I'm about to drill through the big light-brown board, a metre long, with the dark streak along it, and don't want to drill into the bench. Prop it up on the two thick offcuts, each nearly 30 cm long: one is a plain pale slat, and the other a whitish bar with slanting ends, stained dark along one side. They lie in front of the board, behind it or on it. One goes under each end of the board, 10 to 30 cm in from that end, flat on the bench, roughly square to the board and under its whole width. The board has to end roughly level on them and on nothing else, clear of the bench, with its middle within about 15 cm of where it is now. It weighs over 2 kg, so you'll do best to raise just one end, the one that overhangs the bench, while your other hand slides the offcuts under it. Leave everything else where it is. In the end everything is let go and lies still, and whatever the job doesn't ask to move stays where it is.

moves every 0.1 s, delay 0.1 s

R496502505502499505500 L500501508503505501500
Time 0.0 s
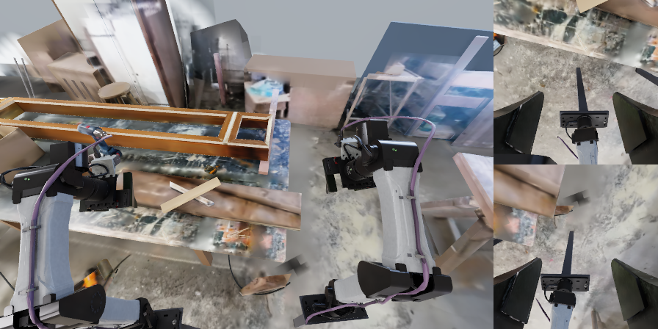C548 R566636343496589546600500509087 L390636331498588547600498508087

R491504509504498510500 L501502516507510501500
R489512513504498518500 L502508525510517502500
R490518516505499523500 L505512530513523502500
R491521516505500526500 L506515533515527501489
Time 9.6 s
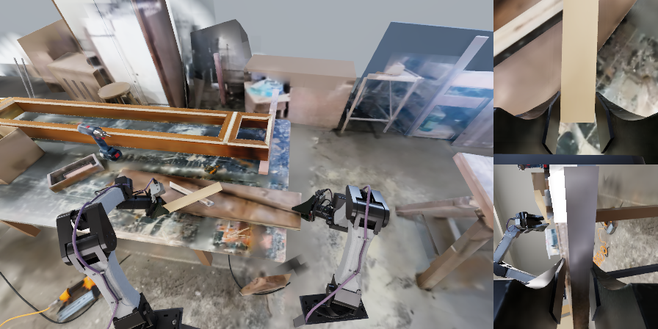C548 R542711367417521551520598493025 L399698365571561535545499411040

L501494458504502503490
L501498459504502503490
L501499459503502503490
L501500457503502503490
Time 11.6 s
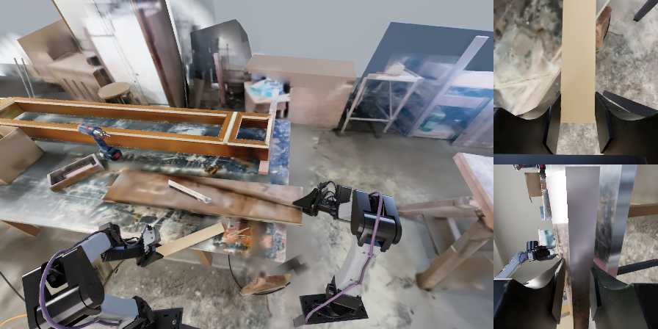C548 R541696366419529551529595492026 L403704319568565534544502410039

R495464497489500499490 L505495490497500498490
R495464498489500499490 L504497493498500498490
R494459500490501499490 L503498495
R494457500490501499490 L502499498
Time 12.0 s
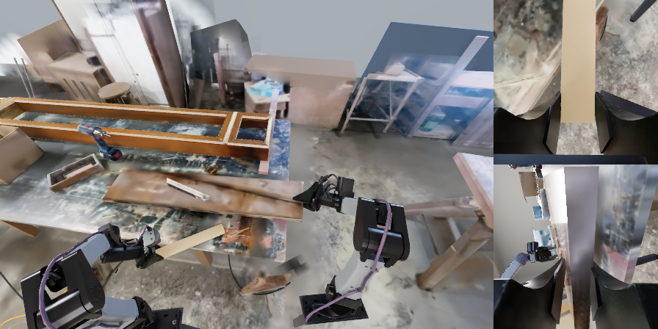C548 R540686366421534550534593490027 L404703317569565533544500410039

R494460500490501499490
R493457501491501499490
R492455501491501498490
R492457501491501499490
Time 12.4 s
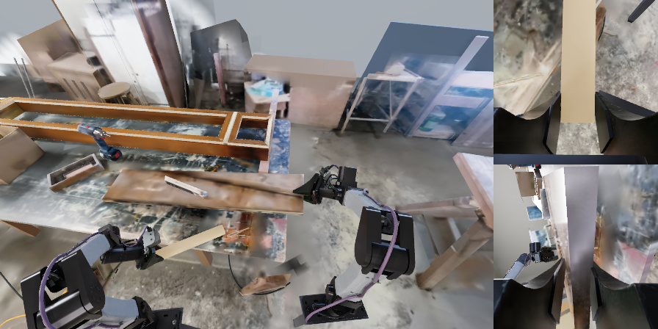C548 R539675367422538550538592490027 L404703317569565532543499410039

R492459501492501499490
R492464501494501500490
R493468501494501500490
R493471502495501501490
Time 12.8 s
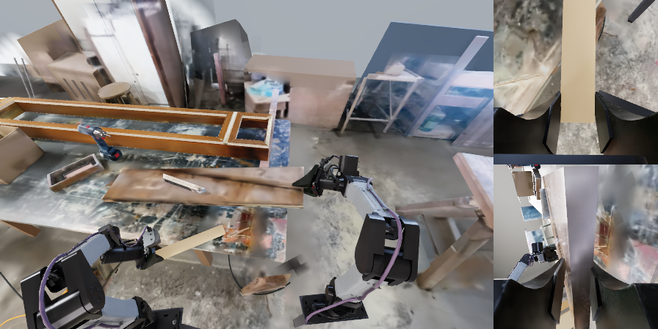C548 R537663368424542549543590489027 L404703317569565532543499410039

R494473502495501501490
R495478501496501502490
R495479501497501502490
R495479502498501502490
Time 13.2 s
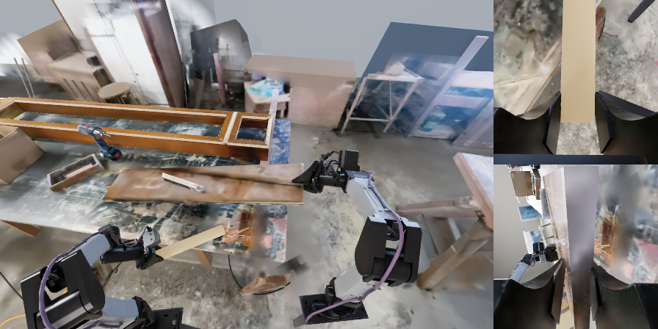C548 R536660368425544549545589489027 L404703317569565532543499410039

R495477503
R495475504500500502490
R495474505
R495474506501500502490
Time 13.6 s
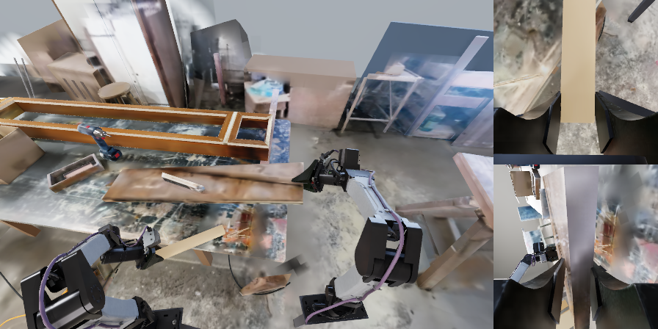C548 R536658368425544549545588489027 L404703317569565532543499410039

R495476505
R496479505
R496480505
R496480505501500503490
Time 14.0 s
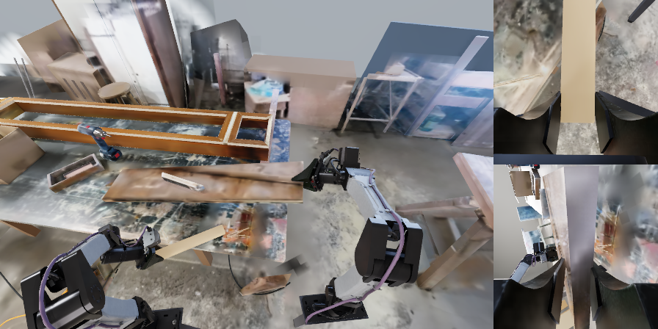C548 R536657368425545549546588489027 L404703317569565532543499410039

R496480505501500503490
R496480505
R496481504501500503490
R497485503501500503490
R498489502500500504490
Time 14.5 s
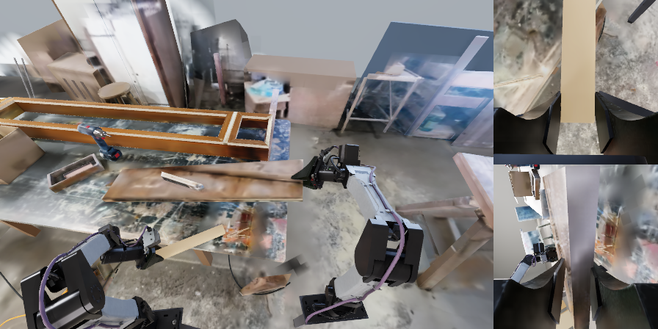C548 R535654369426545549547588490027 L404703317569565533544499410039

R498491501500500504490
R498493501500500504490
R498494500500500504490
R499495500500500504490
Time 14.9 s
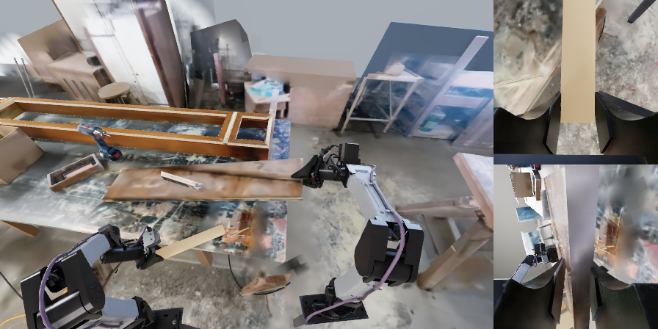C548 R535653370426545549547588490027 L404703317569565533544499410039

R499495500500499503490
R499497500
R500497500
hold
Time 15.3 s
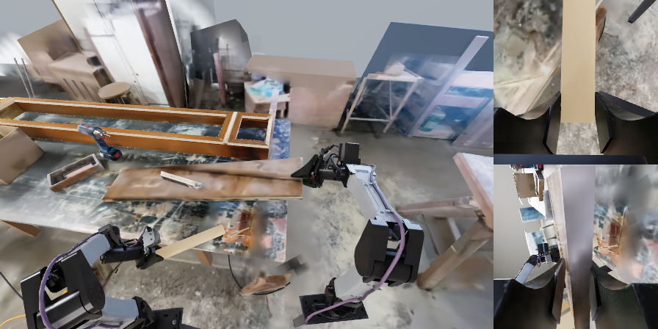C548 R535652370425544549545589488026 L404703317569565533544499410039

hold
hold
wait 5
L494500509500495500490
R499502500 L489499518500490500490
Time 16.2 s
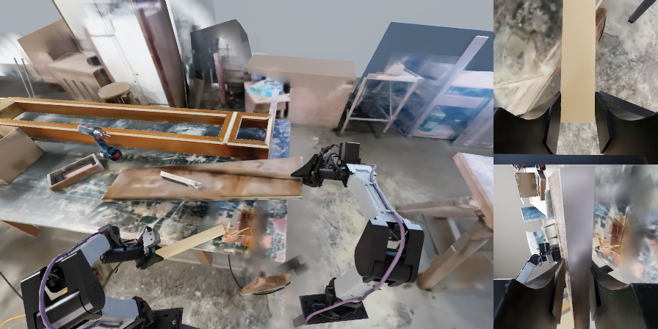C548 R535652370424543549544589489025 L404703317569565533544499410039

R499502500 L482498530500485499490
R500502500 L476497539501481499490
R500502500 L473497544501481499490
R500502500 L470498546502480499490
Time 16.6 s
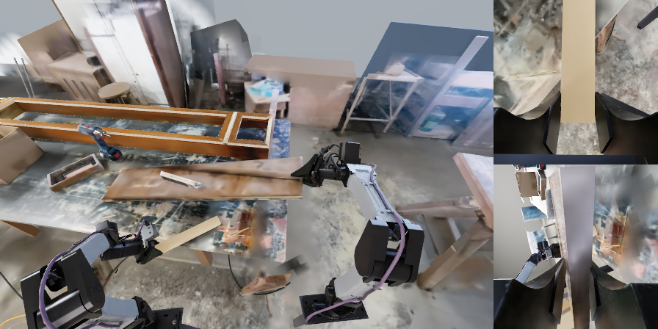C548 R535651370424543549544589489025 L400702323564565541554499416039

R500503500 L469499548503479498490
R500503500 L469499547504479498490
R500503500 L467498548504478498490
R500503500 L464497551505478498490
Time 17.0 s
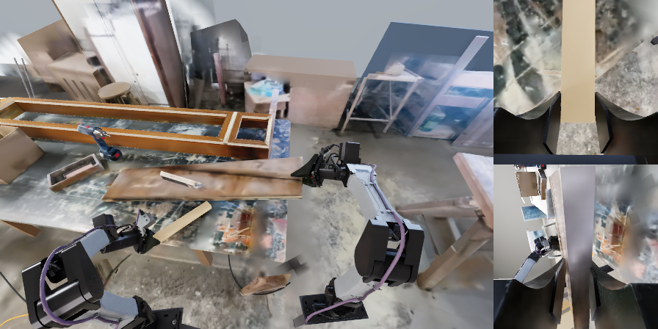C548 R534651370424543549543589489025 L394703334557563552569498428039

R501503500 L464496548505479499490
R501503500 L461497549504478501490
R501503500 L459497550504477502490
R500502500 L460498547503478503490
